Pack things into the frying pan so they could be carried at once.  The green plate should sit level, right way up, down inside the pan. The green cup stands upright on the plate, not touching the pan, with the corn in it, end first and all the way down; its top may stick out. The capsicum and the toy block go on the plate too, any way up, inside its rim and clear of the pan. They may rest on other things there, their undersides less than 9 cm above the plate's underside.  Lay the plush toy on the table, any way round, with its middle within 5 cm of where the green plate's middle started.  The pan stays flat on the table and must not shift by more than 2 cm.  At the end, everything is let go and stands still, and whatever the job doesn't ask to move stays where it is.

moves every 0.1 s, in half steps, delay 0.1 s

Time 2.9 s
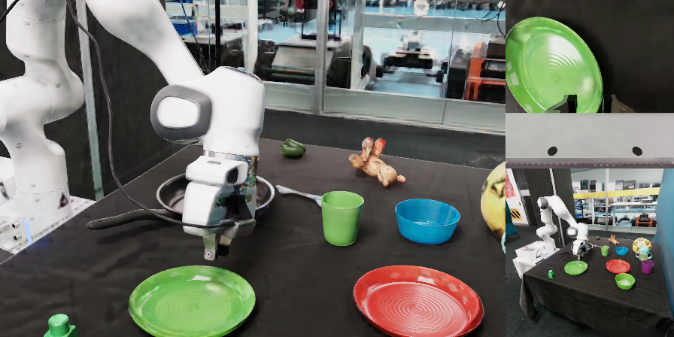C522 R485621458487594469463466414030e415512538

R502554502
R500550502
R500544502
R498526502
R498512502
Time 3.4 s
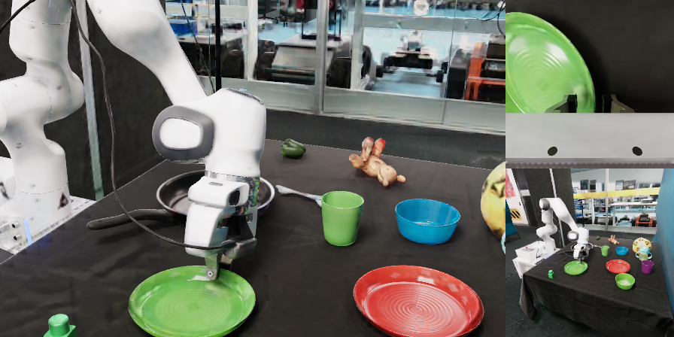C522 R486629457486594469463466414030e419515535

R500500500
hold
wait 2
R500500500500500500470
R500500500500500500470
R500500500500500500486
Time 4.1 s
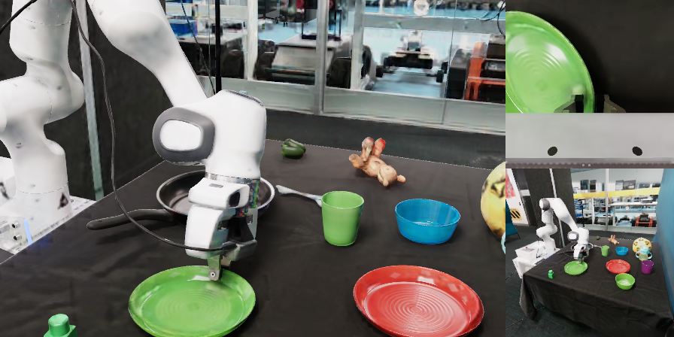C522 R486629457486594469463466414012e419515535

R500502502500500500491
R498502504500500500491
R498502504500500500492
R498480504
R498456504
R498418504490500504492
R494382506482500509492
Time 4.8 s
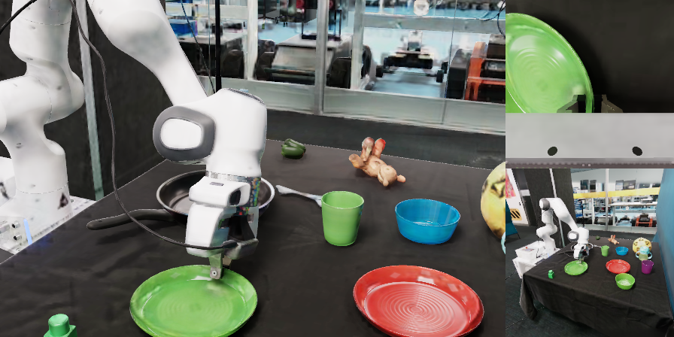C522 R486628457487594467463465414009e418515536

R492378510480500509492
R489390516482502509494
R485426513490502506495
R484456509494502504495
R484474507
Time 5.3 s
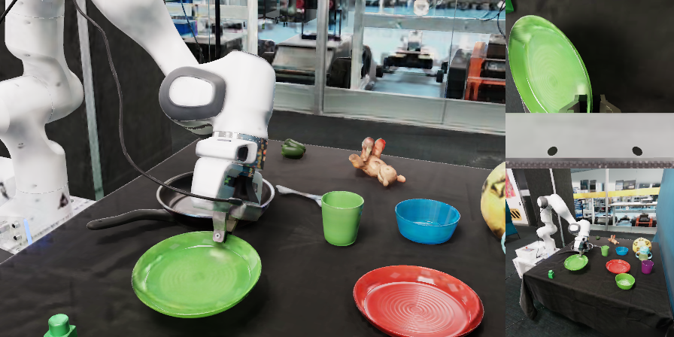C522 R488612457483589457466454418006e413511540

R484482507
R486484509
R486484509
R488484509
R490484508
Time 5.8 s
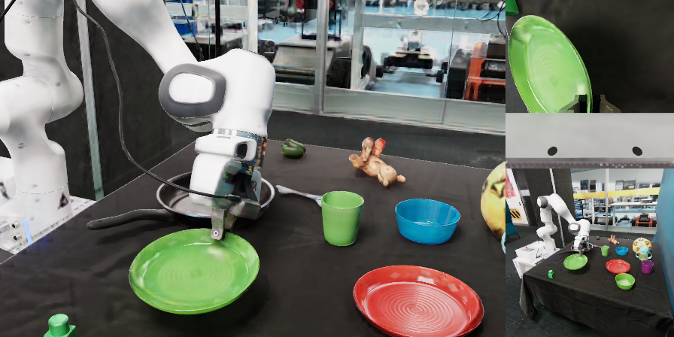C522 R487611456482588457466453419006e412510541

R492488508
R494494506
hold
hold
R502504498
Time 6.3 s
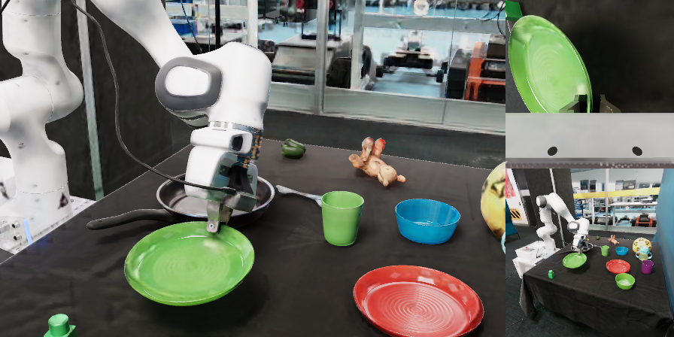C522 R485609458482588457465453419006e410509542

R504502496
R504502496
R504502496
R504502496
R504502496
R504502496
R504502496
R505500518
R506496538
R508490580
R502484618
R499474654
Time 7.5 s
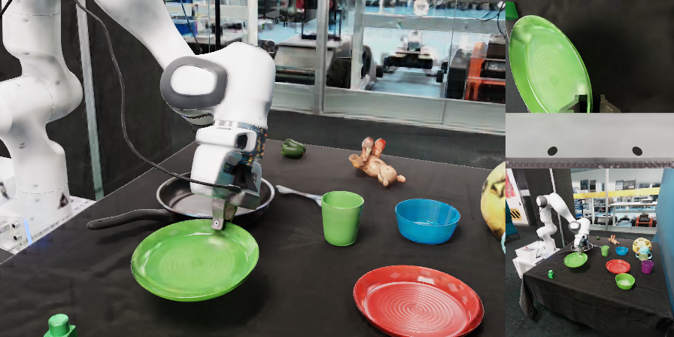C522 R487610463482588456465453419006e409509544

R492466674
R487462682
R484462679
R484464675
R484466673
